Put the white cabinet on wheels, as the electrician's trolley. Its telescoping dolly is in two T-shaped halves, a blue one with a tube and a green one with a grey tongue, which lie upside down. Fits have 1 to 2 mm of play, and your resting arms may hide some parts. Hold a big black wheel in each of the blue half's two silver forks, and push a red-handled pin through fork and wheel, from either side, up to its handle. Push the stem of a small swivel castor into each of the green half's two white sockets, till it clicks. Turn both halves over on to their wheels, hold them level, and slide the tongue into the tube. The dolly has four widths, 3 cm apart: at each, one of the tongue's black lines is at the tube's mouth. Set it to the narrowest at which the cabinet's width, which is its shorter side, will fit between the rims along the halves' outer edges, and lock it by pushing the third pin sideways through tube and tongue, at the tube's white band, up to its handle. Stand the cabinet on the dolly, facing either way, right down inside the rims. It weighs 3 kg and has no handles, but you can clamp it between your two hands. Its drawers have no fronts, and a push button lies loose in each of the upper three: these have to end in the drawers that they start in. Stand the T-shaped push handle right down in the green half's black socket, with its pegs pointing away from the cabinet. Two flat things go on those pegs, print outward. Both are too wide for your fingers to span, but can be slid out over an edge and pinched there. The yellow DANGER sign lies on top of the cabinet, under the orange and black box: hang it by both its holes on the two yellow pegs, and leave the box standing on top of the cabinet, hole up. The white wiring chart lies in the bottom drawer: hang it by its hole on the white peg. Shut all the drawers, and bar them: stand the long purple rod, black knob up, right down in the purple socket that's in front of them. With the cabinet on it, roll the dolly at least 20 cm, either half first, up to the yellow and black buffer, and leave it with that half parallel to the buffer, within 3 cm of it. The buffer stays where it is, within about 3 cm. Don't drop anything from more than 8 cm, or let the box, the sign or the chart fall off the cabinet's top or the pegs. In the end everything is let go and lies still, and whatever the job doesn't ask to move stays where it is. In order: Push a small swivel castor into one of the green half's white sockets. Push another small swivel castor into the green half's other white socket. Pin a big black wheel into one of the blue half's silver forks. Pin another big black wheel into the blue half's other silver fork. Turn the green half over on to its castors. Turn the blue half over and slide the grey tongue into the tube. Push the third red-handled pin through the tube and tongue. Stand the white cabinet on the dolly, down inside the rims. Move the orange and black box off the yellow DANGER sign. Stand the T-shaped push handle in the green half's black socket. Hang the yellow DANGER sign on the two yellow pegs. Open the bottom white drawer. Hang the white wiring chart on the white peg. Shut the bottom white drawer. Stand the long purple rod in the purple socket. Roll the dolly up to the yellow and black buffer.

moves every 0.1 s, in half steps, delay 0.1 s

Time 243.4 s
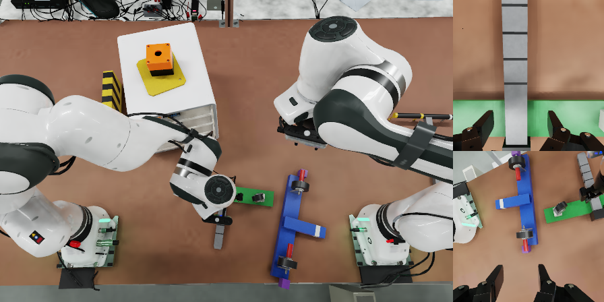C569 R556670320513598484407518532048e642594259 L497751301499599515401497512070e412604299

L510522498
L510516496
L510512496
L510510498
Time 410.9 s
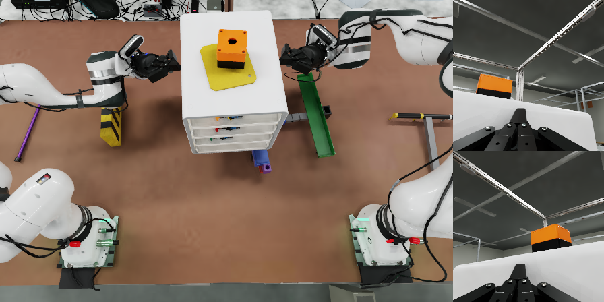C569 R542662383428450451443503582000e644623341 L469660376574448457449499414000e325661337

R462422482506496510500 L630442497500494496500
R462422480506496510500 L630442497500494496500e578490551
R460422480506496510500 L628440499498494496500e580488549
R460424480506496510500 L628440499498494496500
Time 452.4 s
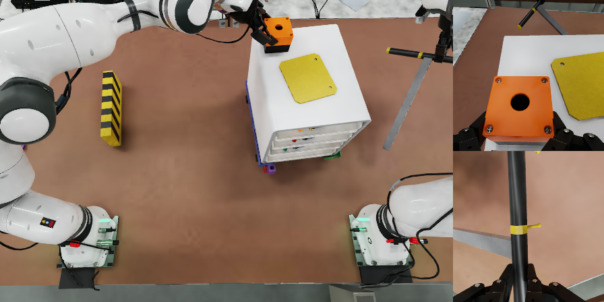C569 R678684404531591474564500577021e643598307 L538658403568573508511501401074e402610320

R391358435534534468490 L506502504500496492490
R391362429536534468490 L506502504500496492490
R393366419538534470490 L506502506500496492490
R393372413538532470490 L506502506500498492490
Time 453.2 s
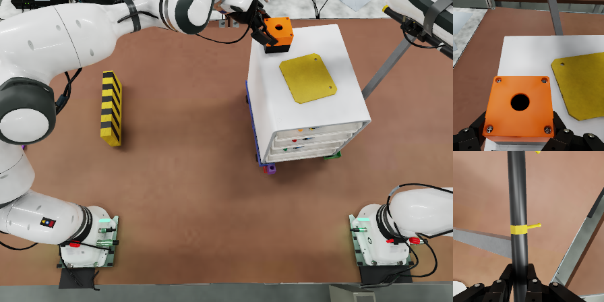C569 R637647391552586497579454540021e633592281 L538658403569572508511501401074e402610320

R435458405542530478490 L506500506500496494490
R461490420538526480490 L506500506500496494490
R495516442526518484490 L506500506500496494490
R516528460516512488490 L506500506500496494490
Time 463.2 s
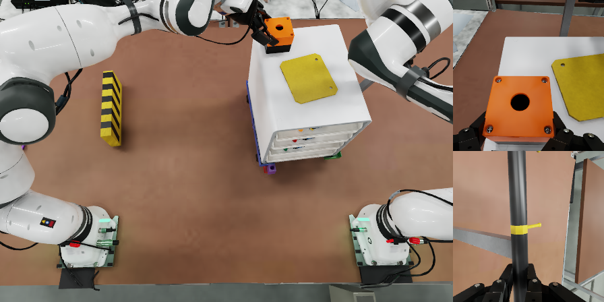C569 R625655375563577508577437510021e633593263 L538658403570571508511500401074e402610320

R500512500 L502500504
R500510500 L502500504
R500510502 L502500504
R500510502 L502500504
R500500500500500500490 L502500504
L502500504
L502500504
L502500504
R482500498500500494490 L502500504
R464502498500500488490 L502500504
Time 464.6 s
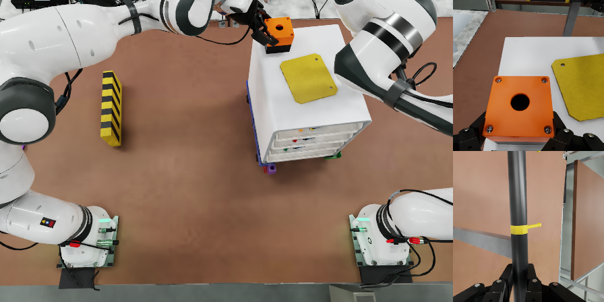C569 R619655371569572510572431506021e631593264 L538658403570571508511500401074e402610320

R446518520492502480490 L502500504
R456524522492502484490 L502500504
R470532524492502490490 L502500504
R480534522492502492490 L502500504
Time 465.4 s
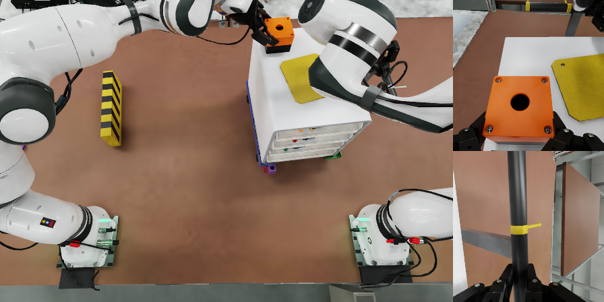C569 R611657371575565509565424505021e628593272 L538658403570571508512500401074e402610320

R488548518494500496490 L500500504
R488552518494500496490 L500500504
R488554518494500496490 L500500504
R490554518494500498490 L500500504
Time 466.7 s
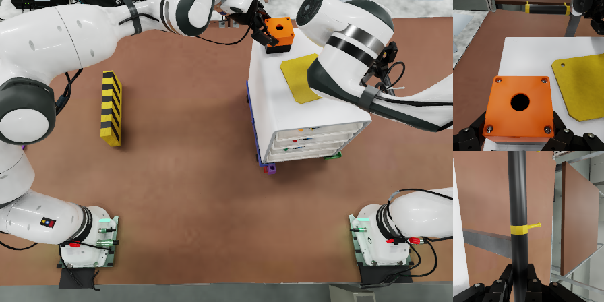C569 R611659371576564509564424505021e628593273 L538658403570571508512500401074e402610320

R488562518494500498490 L500500504
R488568518494500498490 L500500504
R488574518494500498490 L500500504
R488576518492500498490 L500500504
R488582518492500500490 L500500504
R486588516492500500490 L500500504
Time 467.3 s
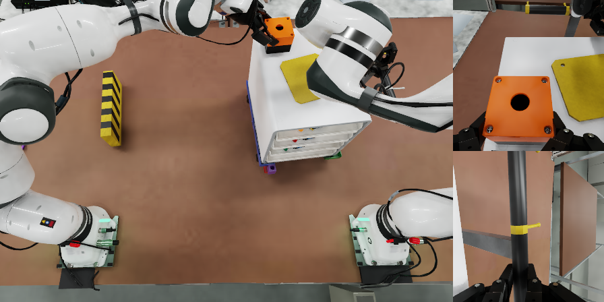C569 R611659371577563510563423504021e628593273 L538658403570571508512500401074e402610320

R486590516492500502490 L500500504
R486590516492500502490 L500500504
R484590516492500502490 L500500504
R484590516490500504490 L500500504
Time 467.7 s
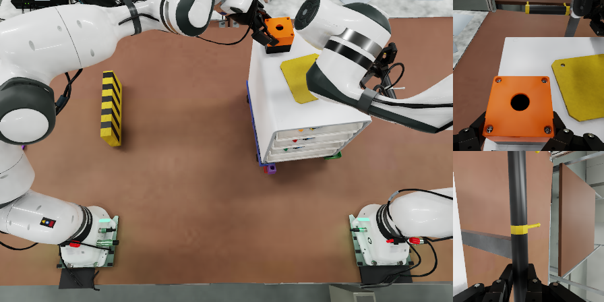C569 R612659371577563510563422504022e628593273 L539658403570571508512500401074e402610320

R484590516490500504490 L500500504
R484590516490500504490 L500500504
R484590516490500504490 L500500504
R484590516490500504490 L500500504
R484590516490500504490 L500500504
R484590516490500504490 L500500504
R484590516490500504490 L500500504
R484590516490500504490 L500500504
R484590516490500504490 L500500504
R484590516490500504490 L500500504
R484590516490500504490 L500500504
R484590516490500504490 L500500504
R484590516490500504490 L500500504
R484590516490500504490 L500500504
R482590516490500504490 L500500504
R482590516490500504490 L500500504
R482590516490500504490 L500500504
R482590516490500504490 L500500504
R482590516490500504490 L500500504
R482590516490500504490 L500500504
R482590516490500506490 L500500504
R482590516490500506490 L500500504
R482574516490500504490 L500500504
R482558516490500502490 L500500504
R484542518490500500490 L500500504
R484526518492500498490 L500500504
R484510518492500498490 L500500504
R484496518492500496490 L500500504
R484502518492500496490 L500500504
R484510518492500496490 L500500504
R484516518492500496490 L500500504
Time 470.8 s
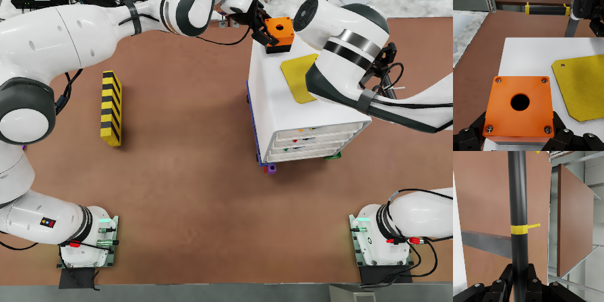C569 R612659371578562510562421504021e628593274 L539658403570571508512500401074e402610320

R484522518492500496490 L500500504
R484526518492500496490 L500500504
R486532518492500496490 L500500504
R486538518492500496490 L500500504
R486540518492502498490 L500500504
R486540518492502498490 L500500504
R486540518492502498490 L500500504
R486540520492500498490 L500500504
R486538520492500498490 L500500504
R486538520492500498490 L500500504
R486538518492500498490 L500500504
R486538518492500498490 L500500504
R486538518492500498490 L500500504
R488520516492500498490 L500500504
R488504514492500496490 L500500504
R488504514492500496528 L500500504
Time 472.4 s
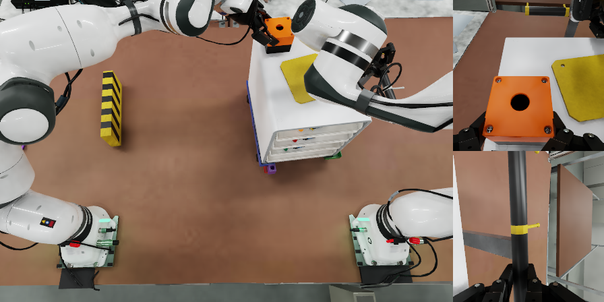C569 R611659371578561511561421505021e627593274 L539658403570571508512500401074e402610320

R488504514492500496528 L500500504
R488504514492500498528 L500500504
R488504516494500498519 L500500504
R488500518496500498506 L500500504
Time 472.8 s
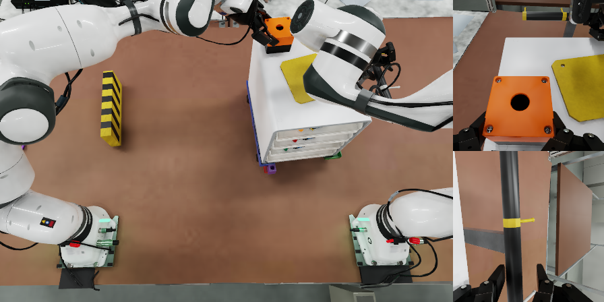C569 R611660371579561509561421506047e627593275 L539658403570571508512500401074e402610320

R492498518 L500500504
R494498512 L500500504
R498500506 L500500504
L500500504
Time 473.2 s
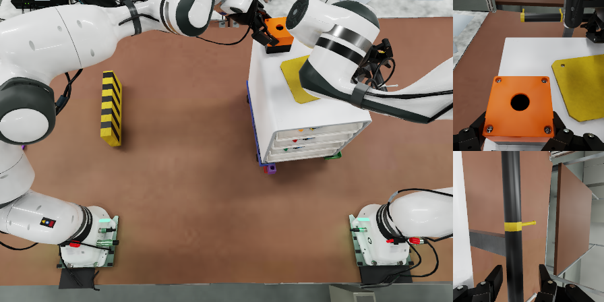C569 R610660373579560508560420507050e627593279 L539658403570571508512500401074e402610320

R502498498 L500500504
R504498496 L500500504
R504498496 L500500504
R504498498 L500500504
R506498498 L500500504
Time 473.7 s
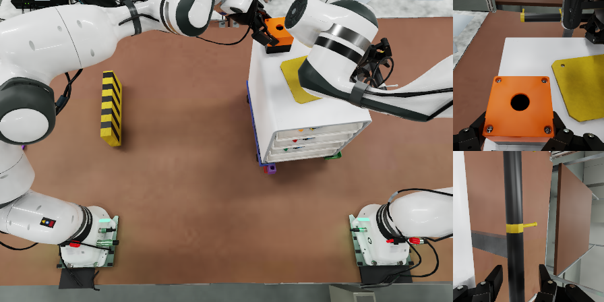C569 R609660373579560508560420507050e627593280 L539658403570571508512500401074e402610320

R506498498 L500500504
R504498496 L500500504
R504498496 L500500504
R502498496 L500500504
R502498496 L500500504
R504498496 L500500504
R504498496 L500500504
R504500496 L500500504
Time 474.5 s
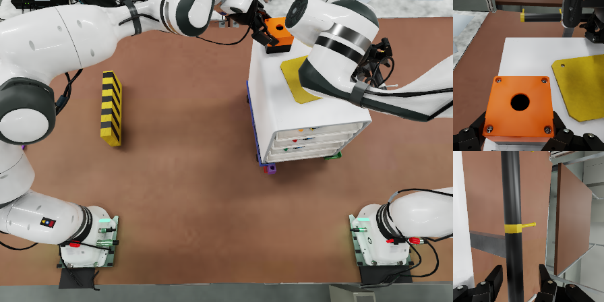C569 R609660373579560508560420507050e627593280 L539658403570571508512500401074e402610320

R502502498 L500500504
L500500504
L500500504
L500500504
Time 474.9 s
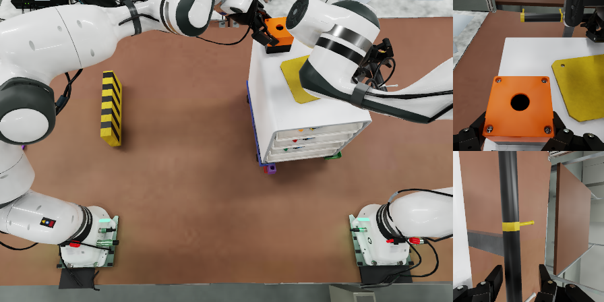C569 R610659373580560508560420506050e627593279 L539658403570571508512500401074e402610320

L500500504
L500500504
L500500504502498498516
L500500504502498498516
L500500504500498498516
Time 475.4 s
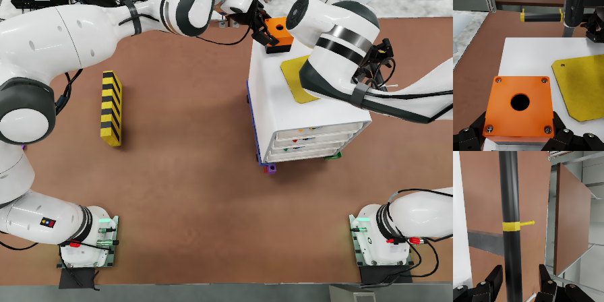C569 R610660373580560509560420507050e627593279 L539658403570571508512500401076e402610320

L500498506500498498512
L502488506
L502482506
L502482502
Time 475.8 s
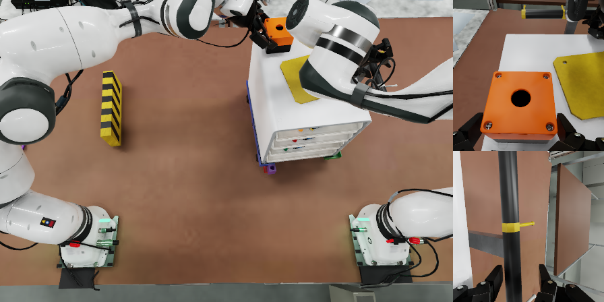C569 R610660373579560509560420507050e627593279 L538660403570571509513500401089e402610320

L502484502
L502486500
L502490498
L500496496
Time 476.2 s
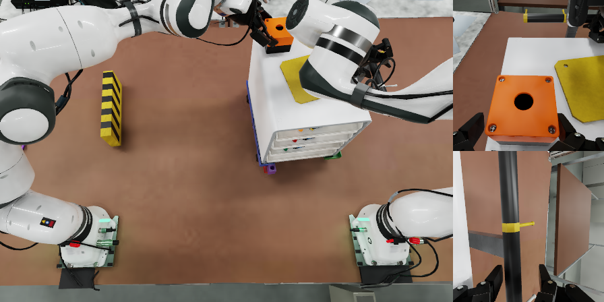C569 R610660373579560509560420507050e627593279 L538658404571570510513500401089e402610320

L480478494
L460460490
R476482498 L440434483
R454464494 L426418475
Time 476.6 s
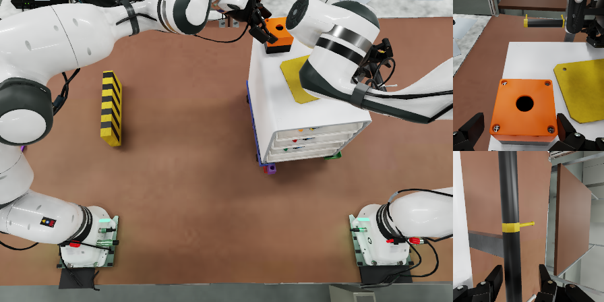C569 R610660373579560509560420507050e627593279 L537654404572569509513500401089e400609318

R412444493502496514500 L440394447
R376430493502492526500 L459378422502500506500
R354450503506484548500 L485368400502500506500
R350472511505478566500 L501366390498496506500
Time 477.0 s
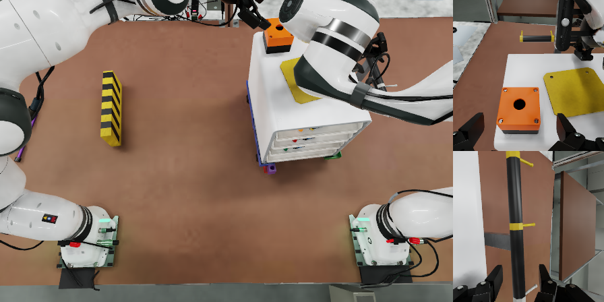C569 R599653373574566515566425506050e627593278 L530635398572568509511501401089e396603310

R358496525509472576500 L515366388496496504492
R374506529511472580500 L523366396496496504492
R388516531513472580500 L531370400506496502489
R398526529515472578500 L535374406516494502500
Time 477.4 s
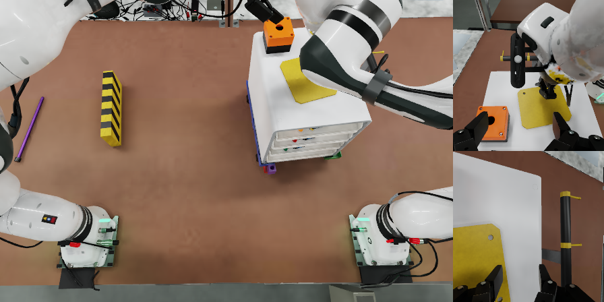C569 R575652378539588527589456514050e628592273 L533613378572569507509501400081e395598300

R410544541515472572500 L539378406524494500493
R418556553513474568500 L539380402530494500500
R444558553508482548500 L541382398536492500492
R464556550502490530500 L543384398542492498495
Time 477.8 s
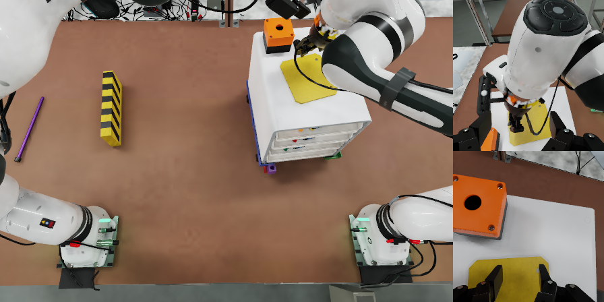C569 R560657387499592539596490526050e633593266 L540592360574566515509513401074e397596293

R474542536498496516500 L549390392548492496491
R468532526494496508500 L553394390554492496495
R468528522492498506500 L559412387566490497490
R470526522492498504500 L565426381574490497494
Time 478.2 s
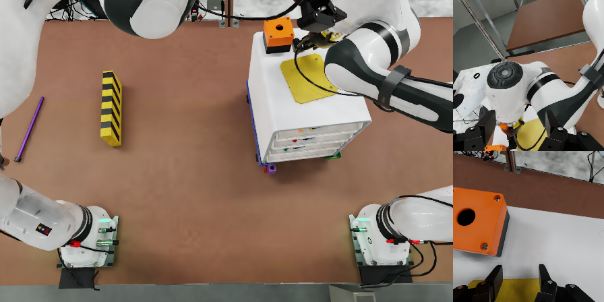C569 R559662393490590542596497528050e633592268 L547576340573560533510539408065e399596287

R472520518492498504500 L567464385578490501489
R474514514494498504500 L567494391580490503494
R476508512494498502500 L563548411580486509489
R478506510494498502500 L559588427580482513494
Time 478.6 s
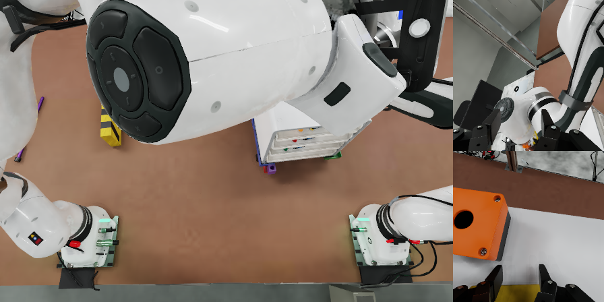C569 R558664395489590541596498529050e633592270 L555569319570541559512574434054e402596281

R480506508494498502500 L548630446574480515489
R480508508494498502500 L540656460570480515494
R480508508494498502500 L530672478562482515492
R484508504494498502500 L524676490556482513500
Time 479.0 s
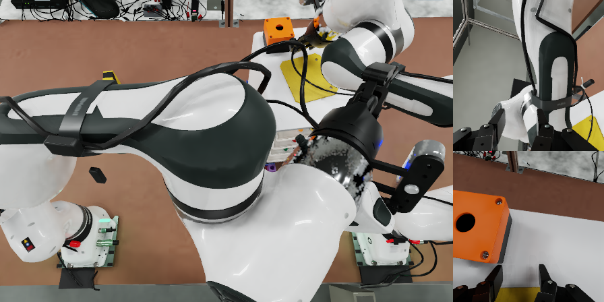C569 R557664395489590541596499529050e633592271 L561588309559522577508594467043e406597278

R490504500 L518674500548484510500
R496502496 L516672502542488506500
R502498494 L518672506534492504500
R504496494 L518672510526494500500
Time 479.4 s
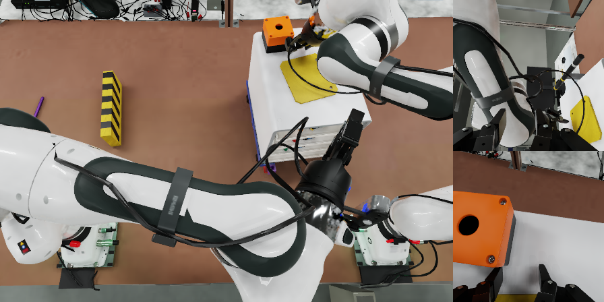C569 R555665396488591539595500530050e632592274 L561617310550508586500600490040e412600279

R504496494 L518670516518498498500e560536511
R506498496 L520670520512502494500e558538511
R506498496 L522662526510506492500
R506498496 L524654530508506492500
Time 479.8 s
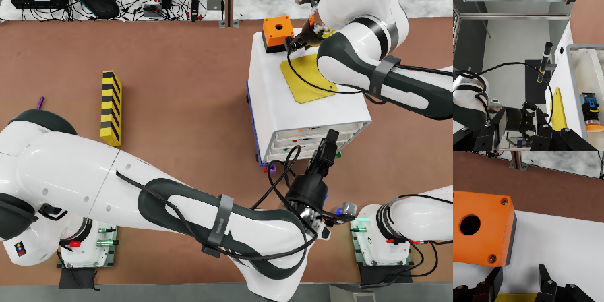C569 R554665396488591539595500530050e632592274 L561645314546504589497600497040e420605282

R506498496 L530630538506508492500
R504498496 L538606544506508492500
R504498496 L544562540504508492500
R504498496 L548530536504508492500
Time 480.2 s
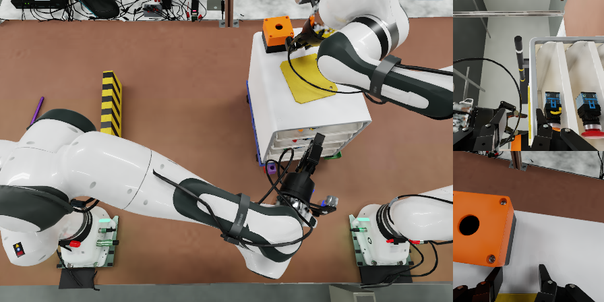C569 R555665396488591539595500530050e632592274 L562665323545503589497600499040e427610285

R504498496 L548506522502508492500
R504498496 L548496512502510492500
R504500496 L546498508502510492500
R504500496 L546504506502512494500
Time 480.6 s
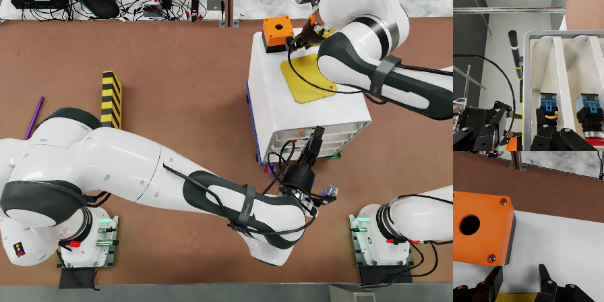C569 R555664396488591539595500530050e632592274 L564667329544501590498600499040e429613287

R504502498 L542508500502512496500
R502504498 L540510496502512496500
R502504498 L536508492502510496500
L536508488502510496500
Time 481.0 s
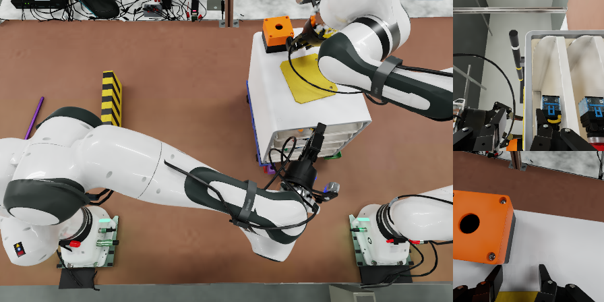C569 R555664396488591539596500530050e632592273 L565667331544501590499600499040e430613288

L534506488502510496500
L534508488502510496500
L528508490502508496500
L520506492500506496500
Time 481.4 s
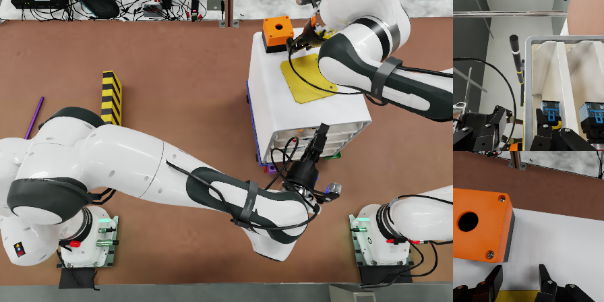C569 R555665395488591539596500530050e632592273 L568667330547500588499600500040e430614289

L512504494
L504498494
L500494496
L498494496
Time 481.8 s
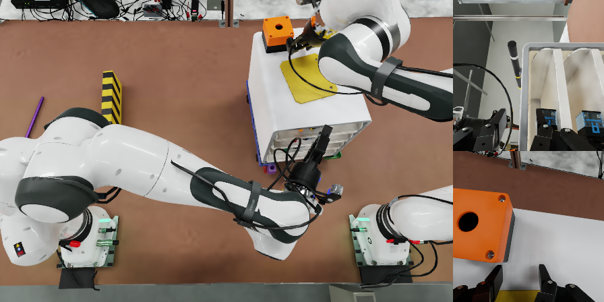C569 R555664395488591539596500530050e632592273 L570668330548500588500600500040e432615289

L496496498
L496498500
L496498500
L496498500
L496498500
L496498500
L496498500
L496498500
L496498500
L496498500
L496498500
L496498500
L496498500
R500508500 L492496498
R500516500 L490496496500496502500
R500522498 L490496496
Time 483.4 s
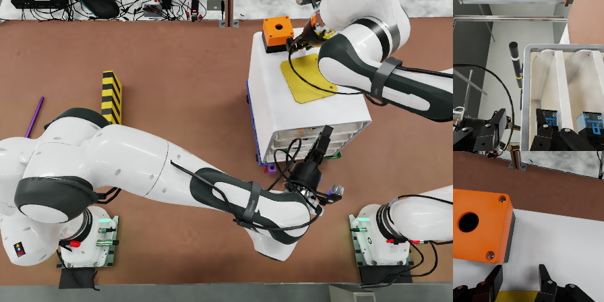C569 R555665396488591539595500530050e632592273 L570668329549500587501600500040e432615289

R500526498 L490498498
R500522490 L490500500
R502516482 L490502500
R506514468498504498500 L490502500
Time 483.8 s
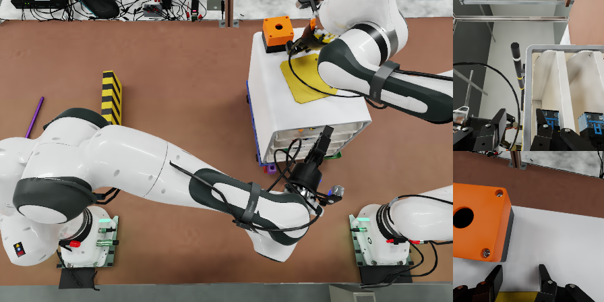C569 R555667395487591539595500530050e632592273 L570667329549499587501600500040e431615289

R510514452498506498500 L492502500
R515516432496510498500 L494502500
R521516418496514498500 L496502500
R523516408496516498500
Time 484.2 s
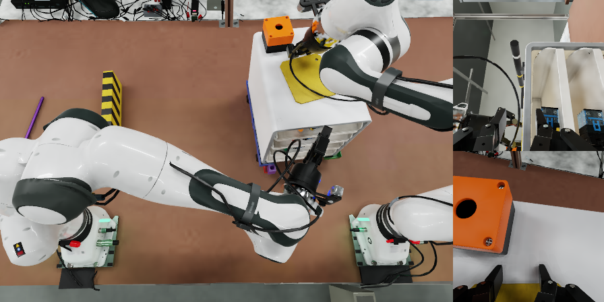C569 R556667392487591540596501529050e633592269 L569667329547500588500600500040e431615289

R527516404496516496500
R529516402496516496500
R529516404496518496500
R529516410494518496500
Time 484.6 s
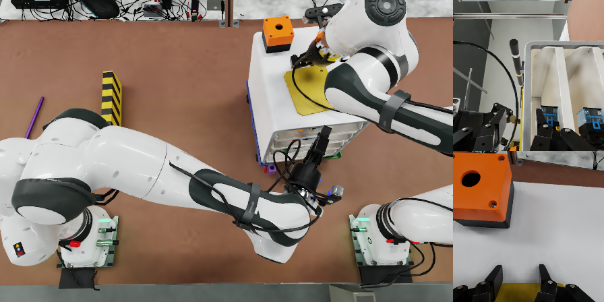C569 R558667382489590541597501524050e636594259 L569667329547500588500600500040e431615288

R527516420494516496500
R523516428494514496500
R518516446494512496500
R514516452496510496500
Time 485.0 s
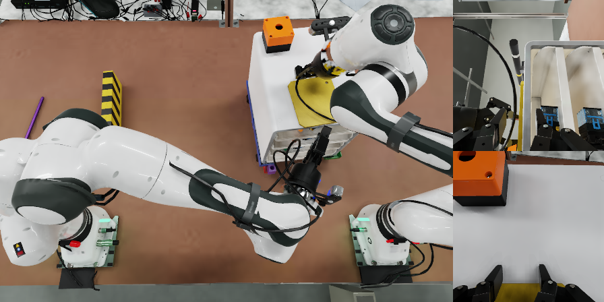C569 R561667373491590542598502518050e639596251 L569667329547500588500600500040e431615288

R512516456496510496500
R512516456496508496500
R512516456494508496500
R512516456494508496500
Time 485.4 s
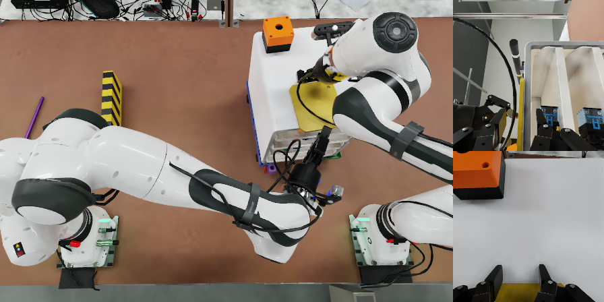C569 R562667370492590542599502516050e640597248 L569667329547500588500600500040e431615288

R512516454494510496500
R510516456494510494500
R510516462494508494500
R508516466494506494500
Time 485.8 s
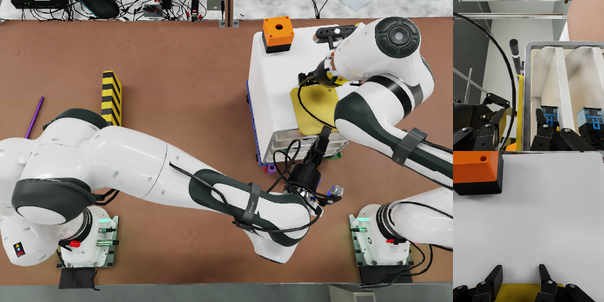C569 R562667367492590542599502515050e641598245 L569667329547500588500600500040e431615288

R506516472496506496500
R506516474496506496500
R506516474496506496500
R506516476494506496500
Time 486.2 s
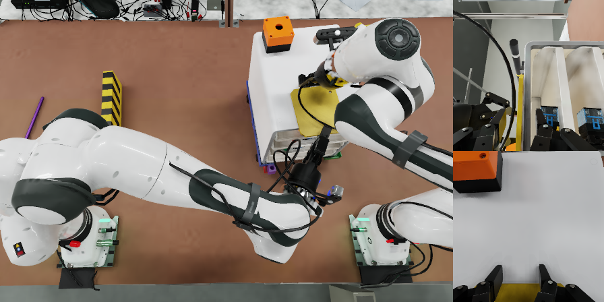C569 R563667366493590542599501514050e641598245 L569667329547500588500600500040e431615288

R506516476494504496500
R504516480496504496500
R504516484496502496500
R504516486496502496500
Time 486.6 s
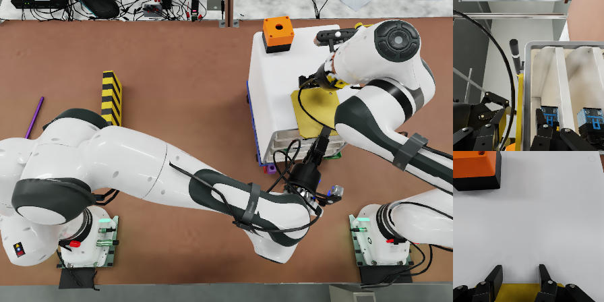C569 R563667365493591542599501513050e641599244 L569667329547500588500600500040e431615288

R504516486496502496500
R504514486496502496500
R504514486496502496500 L500500502500500500460
R504516486496502496500 L500500502500500500460
R504516486496502496500 L500500502500500500461
